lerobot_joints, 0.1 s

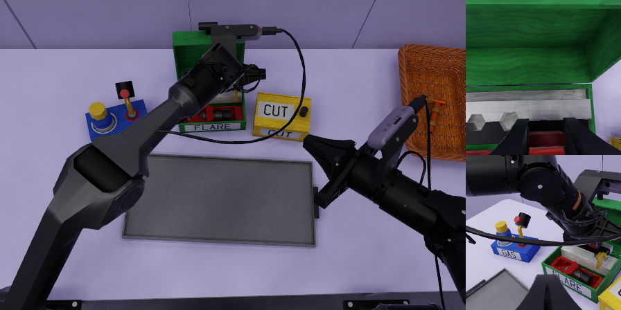R joints -1 54 -27 -90 -45 80, 260 -152 284, 64 72 -27, 70 -69 -18, 0. L joints -40 143 -130 22 58 -52, 496 -18 106, 47 2 -88, 4 -100 0, 22. Camera -4 -6 855, 39 -4 -92, -1 -100 4
{"right_j1.pos": -0.5, "right_j2.pos": 53.6, "right_j3.pos": -26.7, "right_j4.pos": -90.0, "right_j5.pos": -44.8, "right_j6.pos": 79.7, "right_grip.pos": 0, "left_j1.pos": -39.6, "left_j2.pos": 143.4, "left_j3.pos": -130.4, "left_j4.pos": 21.8, "left_j5.pos": 58.3, "left_j6.pos": -51.8, "left_grip.pos": 22}

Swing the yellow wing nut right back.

{"right_j1.pos": -0.5, "right_j2.pos": 53.6, "right_j3.pos": -26.7, "right_j4.pos": -90.0, "right_j5.pos": -44.8, "right_j6.pos": 79.7, "right_grip.pos": 0, "left_j1.pos": -39.5, "left_j2.pos": 143.6, "left_j3.pos": -129.9, "left_j4.pos": 22.2, "left_j5.pos": 57.7, "left_j6.pos": -52.9, "left_grip.pos": 0}
